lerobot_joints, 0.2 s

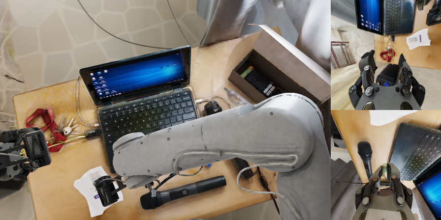R joints -146 90 138 -102 13 -12 49, 307 4 101, -2 0 -100, 99 16 -2, 12. L joints -44 -14 36 -116 33 -45 -23, 412 215 276, 32 -53 -79, -93 0 -38, 62. Camera 212 -29 1104, 24 -7 -97, -27 -96 0
{"right_j1.pos": -146.4, "right_j2.pos": 89.5, "right_j3.pos": 138.4, "right_j4.pos": -101.6, "right_j5.pos": 13.2, "right_j6.pos": -11.9, "right_j7.pos": 48.8, "right_grip.pos": 10, "left_j1.pos": -44.1, "left_j2.pos": -13.9, "left_j3.pos": 36.1, "left_j4.pos": -115.8, "left_j5.pos": 33.0, "left_j6.pos": -44.7, "left_j7.pos": -23.2, "left_grip.pos": 51}

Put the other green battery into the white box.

{"right_j1.pos": -142.0, "right_j2.pos": 84.8, "right_j3.pos": 136.9, "right_j4.pos": -105.9, "right_j5.pos": 9.5, "right_j6.pos": -14.1, "right_j7.pos": 48.1, "right_grip.pos": 0, "left_j1.pos": -44.1, "left_j2.pos": -13.9, "left_j3.pos": 36.1, "left_j4.pos": -115.8, "left_j5.pos": 33.0, "left_j6.pos": -44.7, "left_j7.pos": -23.2, "left_grip.pos": 51}
